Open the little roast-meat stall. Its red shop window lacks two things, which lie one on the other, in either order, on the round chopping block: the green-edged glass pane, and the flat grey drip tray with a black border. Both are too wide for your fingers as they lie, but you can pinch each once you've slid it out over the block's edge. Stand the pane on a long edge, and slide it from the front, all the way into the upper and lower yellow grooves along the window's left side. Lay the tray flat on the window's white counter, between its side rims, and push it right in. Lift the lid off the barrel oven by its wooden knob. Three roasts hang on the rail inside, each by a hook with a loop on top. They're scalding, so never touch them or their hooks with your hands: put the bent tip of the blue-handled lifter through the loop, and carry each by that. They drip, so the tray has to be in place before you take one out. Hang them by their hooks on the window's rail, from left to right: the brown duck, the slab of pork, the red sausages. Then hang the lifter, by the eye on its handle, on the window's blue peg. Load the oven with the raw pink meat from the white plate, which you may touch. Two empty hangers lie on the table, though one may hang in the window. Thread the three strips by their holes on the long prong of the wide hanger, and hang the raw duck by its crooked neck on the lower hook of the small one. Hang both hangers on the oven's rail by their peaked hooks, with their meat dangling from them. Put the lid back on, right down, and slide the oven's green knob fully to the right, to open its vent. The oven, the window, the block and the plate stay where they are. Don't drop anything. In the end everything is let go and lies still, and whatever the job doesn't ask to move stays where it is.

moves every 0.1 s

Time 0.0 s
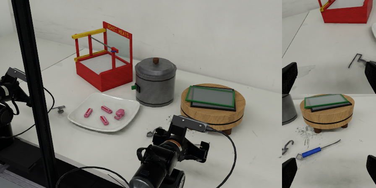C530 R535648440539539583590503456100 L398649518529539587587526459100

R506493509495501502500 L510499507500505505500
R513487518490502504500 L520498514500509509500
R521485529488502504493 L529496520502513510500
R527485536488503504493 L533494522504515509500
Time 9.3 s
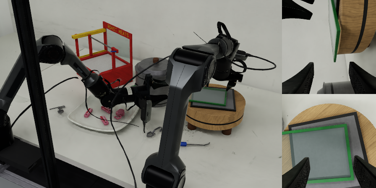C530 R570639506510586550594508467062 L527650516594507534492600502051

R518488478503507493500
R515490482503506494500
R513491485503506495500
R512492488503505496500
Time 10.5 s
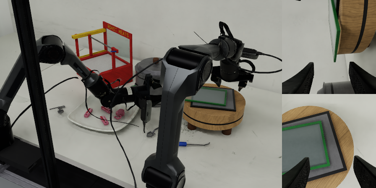C530 R577634496523582552591501458062 L527650516594507534492600502051

R503499499
R503499499
R502498499
R502499499
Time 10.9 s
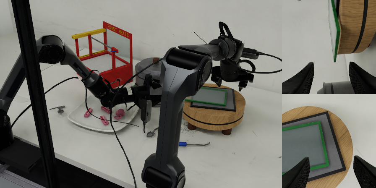C530 R577634496524582552590500457062 L527650516594507534492600502051

R501499499
hold
hold
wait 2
R499508512498495504500
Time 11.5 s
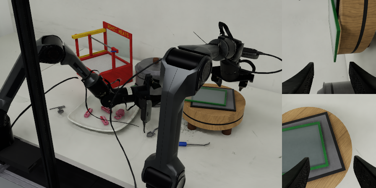C530 R578634496525582552590500457062 L527650516594507534492600502051

R497516525496490508500
R496517526496489509500
R492519525496489509500
R492517523496489509500
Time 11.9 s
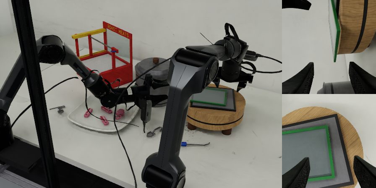C530 R577639504513585551594506465062 L527650516594507534492600502051

R492516522496490508500
R492513519496491507500
R493513513497493505500
R493512508499495503500
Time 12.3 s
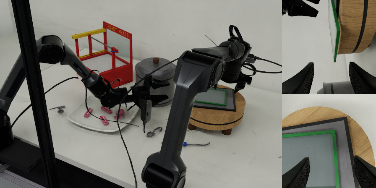C530 R577644509505587549595510471062 L527650516594507534492600502051

R494512505499496502500
R494511505499497502500
R495513505499497502500
R495513505
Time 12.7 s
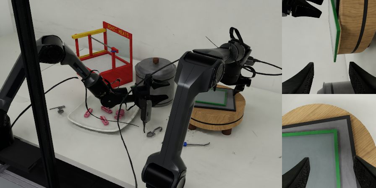C530 R577646509504588548596511473062 L527650516594507534492600502051

R495513505
R495511505
R495508504
R494506504
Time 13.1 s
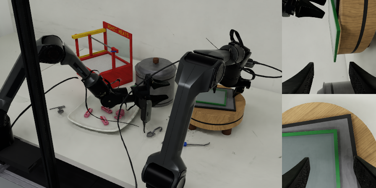C530 R577648510503588548596511473062 L527650516594507534492600502051

R494505503
R494505503
R494505503
R495504503
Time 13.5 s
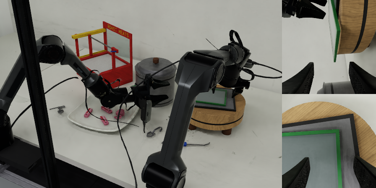C530 R576649510502588548596512474062 L527650516594507534492600502051

R497502502
R498501501
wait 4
R498501499
R496502498501501500500
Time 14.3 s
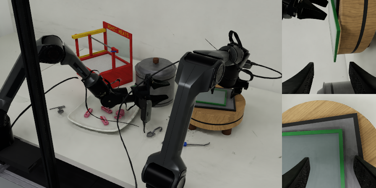C530 R575650510501588548596512475062 L527650516594507534492600502051

R495503499
R495500501
R492497503
R487497504
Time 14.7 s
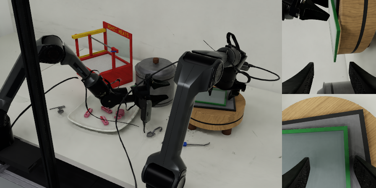C530 R573651511501588548596512475062 L527650516594507534492600502051

R484496504
R483497504
R486497503
R488497503
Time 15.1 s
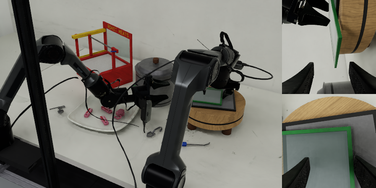C530 R569651512502587549596512475062 L527650516594507534492600502051

R492498501
R496498500
R498497499
R498498499
R502484496500502499500
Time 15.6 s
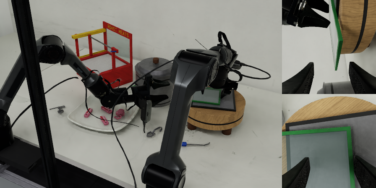C530 R567651513502587549596512474062 L527650516594507534492600502051

R506471493
R514463480502506495500
R523461469504510491500
R525470467504512491500
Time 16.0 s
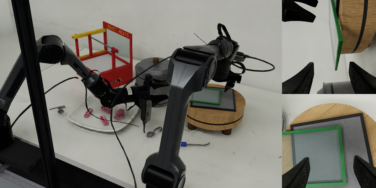C530 R568642509507586550595509471062 L527650516594507534492600502051

R523481472503510493500
R519488479503508494500
R515490484502506495500
R513491487502506496500
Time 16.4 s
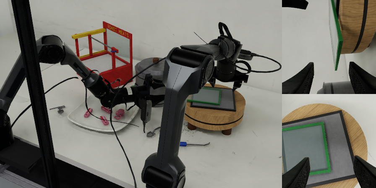C530 R574637501517584551593504463062 L527650516594507534492600502051

R512491489502505496500
R511492490502505497500
R511492490502504497500
R511493490502504497500
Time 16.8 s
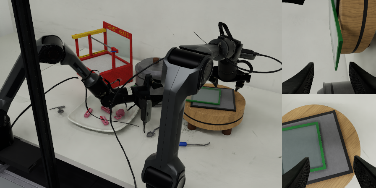C530 R575636498520583552592502460062 L527650516594507534492600502051

R510493491502504497500
R509494493501503497500
R508495496501503498500
R507496497501502498500
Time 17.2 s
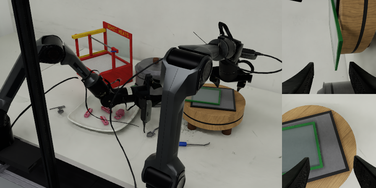C530 R576635497522583552591501459062 L527650516594507534492600502051

R506496497
R506496497
R506497497
R505497498
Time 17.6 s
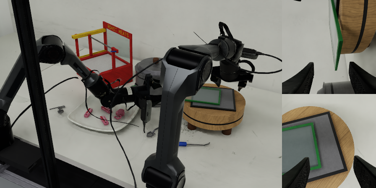C530 R577634497523582552591501458062 L527650516594507534492600502051

R503498499
hold
hold
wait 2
L509501503500499500500
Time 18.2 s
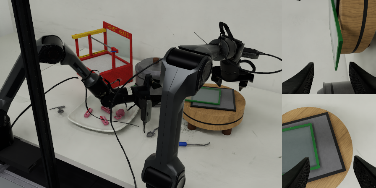C530 R577634496524582552591500458062 L527650516594507534492600502051

L517501505500497499500
L517501505500497500500
L514502506
L512502507
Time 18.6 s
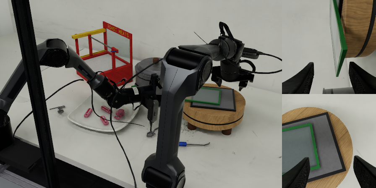C530 R577634496524582552591500458062 L533650517593506536493600502051

L511501508
L509501508501499500500
L508500508
L505500506
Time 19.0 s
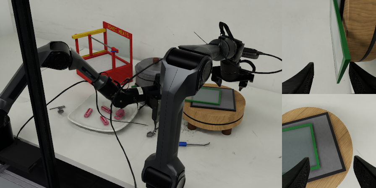C530 R577634496524582552591500458062 L537650518593506536493600502051

L505500506
L505500507
L506500508
L504501507
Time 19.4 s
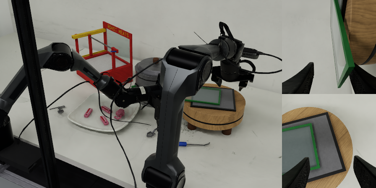C530 R577634496524582552591500458062 L539650519593505536493600502051

L501501506
L499501505500498501460
L499501505500498501460
L499500505500499500475
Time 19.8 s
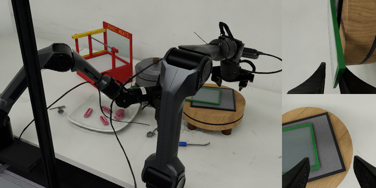C530 R577634496524582552591500458062 L539652519593508536491600501014

L499497505501499500494
L499493503
L499493503
L500493503
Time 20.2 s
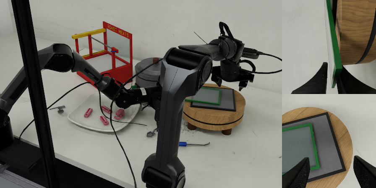C530 R577634496524582552591500458062 L539652519593508537490600502011

L500493502500500498489
L500494502500500498489
L500495500500500499495
L499502500
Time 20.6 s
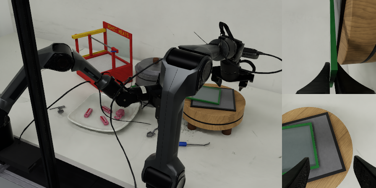C530 R577634496524582552591500458062 L539650520593506537493600502005

L499502499
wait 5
L497486499
L494470498
L480463503498498502496
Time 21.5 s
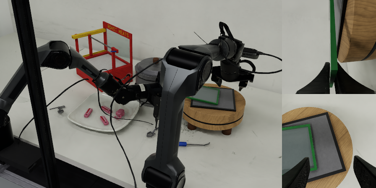C530 R577634496524582552591500458061 L537648520592510537488599502005

L468458508495497503496
L462458513492495502496
L461461515491494501496
L463466514491495501496
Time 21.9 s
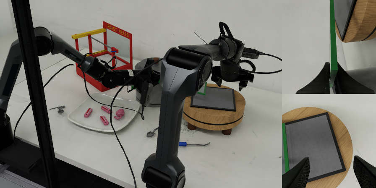C530 R577634496524582552591500458061 L525639523590520539480598495005

L464469513491495501496
L464470512491495501496
L463470512491495501496
L463469512491495500496
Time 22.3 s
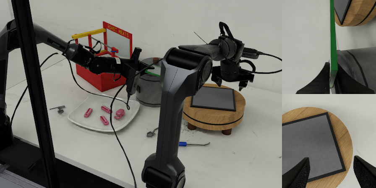C530 R577634496524582552591500458061 L512632527586530542474595486005

L463470512491494500496
L463471512492495500496
L464472511493495500496
L463472512492494499496
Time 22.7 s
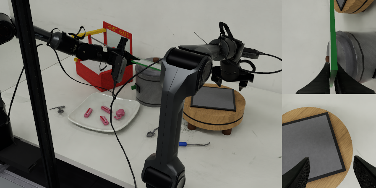C530 R577634496524582552591500458061 L498626532582537544471593476005

L465473511493494500496
L464474511492493499496
L463474511492493500496
L465475511492493499496
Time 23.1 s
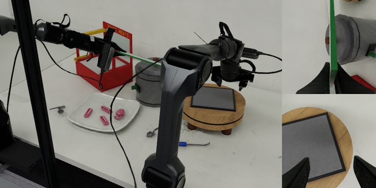C530 R577634496524582552591500458061 L485620536576544547469589466005

L465477511491492499496
L465476511490491498496
L468477510491491498496
L467476511491490498496
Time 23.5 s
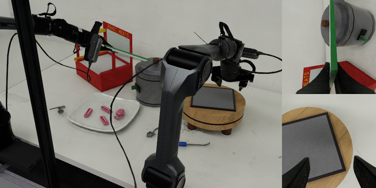C530 R577634496524582552591500458061 L473617539570553548469583454005

L465476512491489498496
L469478511492490497496
L468480511491489497496
L466481511489488497496
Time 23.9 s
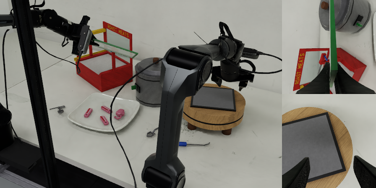C530 R578634496524582552591500458061 L460614543562560551473577442005

L472483509490489496496
L471484508489488495496
L468485509488487494496
L474486508490489494496
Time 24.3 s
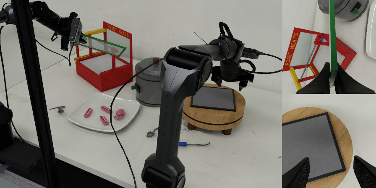C530 R578634496524582552591500458061 L448613546555566551481569430005

L473487508490488494496
L470489508488487493496
L476489507490489493496
L475491507490489493496
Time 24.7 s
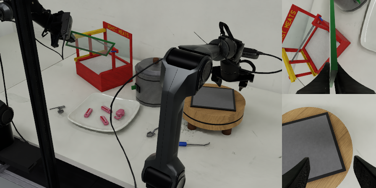C530 R578634496524582552591500458061 L437613549550572549493560420005

L471493508489488492496
L479492506491490493496
L477495507491490492496
L474497509490489491496
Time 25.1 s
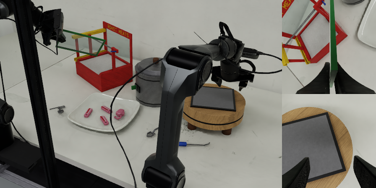C530 R578634496524582552591500458061 L427613550547575547506550414005

L480497508492491491496
L480502510491491490496
L477508512489491489496
L482508511491493491496
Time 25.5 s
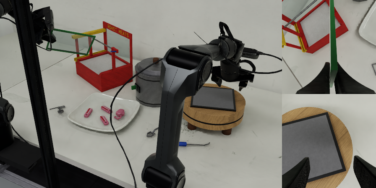C530 R578634496524582552591500458061 L417615553547576545520540411005

L481512513491493490496
L479516515490493488496
L482516514491494488496
L482519516491494488496
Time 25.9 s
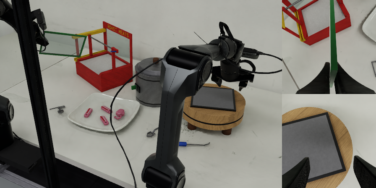C530 R578634496524582552591500458061 L409620557550576543531530410005

L482521518492494487496
L483520518492494486496
L483522520494494486496
L483523522495494485496
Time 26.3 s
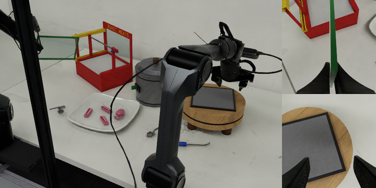C530 R578634496524582552591500458061 L401628563554573542541520411005

L482525523495494485496
L481526525496493485496
L481526526497493485496
L481526527498492485496
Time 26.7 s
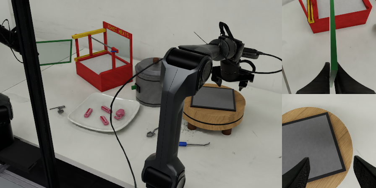C530 R578634496524582552591500458061 L394636569559569542549511413005

L488516520499494489496
L490514519499494490496
L492512519500494491496
L492513520500494491496
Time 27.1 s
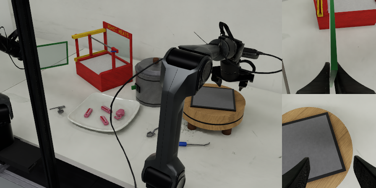C530 R578634496524582552591500458061 L389644575562565545556504417005

L492511519501495492496
L495506515501496493496
L502500514501498494496
L508496513501499495496
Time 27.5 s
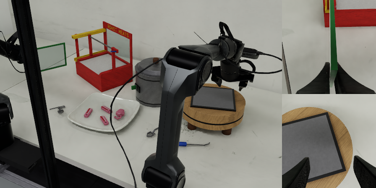C530 R578634496524582552591500458061 L386648578562563547560501420005

L511495513501500495496
L512495513501500495496
L513496512501500495496
L513496512501500495496
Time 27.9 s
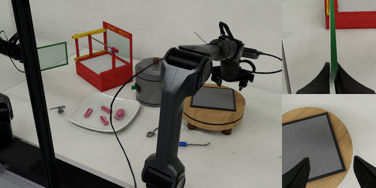C530 R578634496524582552591500458061 L388648580562562548560501420005

L512496511501500495496
L509495510500500495496
L507495508500500496496
L506495506500499496496
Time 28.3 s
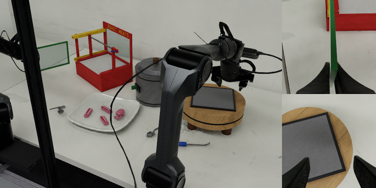C530 R578634496524582552591500458061 L389649582562562548561501420005

L507495505501500496496
L507496505501500496496
L507496504500500496496
L506496503500501497496
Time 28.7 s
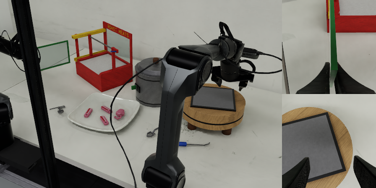C530 R578634496524582552591500458061 L389648582562561549561501421005

L504497502
L503497501
L503498499
L502499499
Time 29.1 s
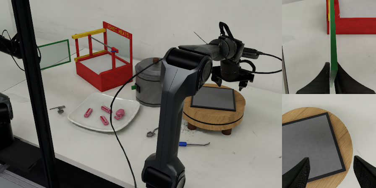C530 R578634496524582552591500458061 L390648583564560548561500421005

hold
hold
hold
hold
R505510510498494504500 L501499501
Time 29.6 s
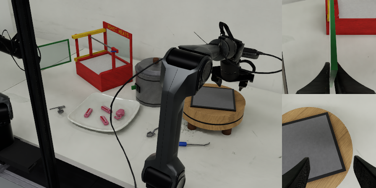C530 R578634497524582552591500458061 L391647583564560548561499420005

R509519521496488508500 L503499502
R508520521495487508500 L503499502
R504523520494486509500 L503499502
R503522519495486508500 L502498502
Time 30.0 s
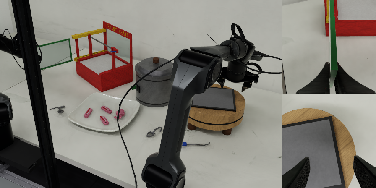C530 R582639503512585551595505469061 L392647584564560548560499420005

R504520518495487508500 L502498503
R501517514496490507500 L501499502
R498516508497493505500
R497516505498495504500
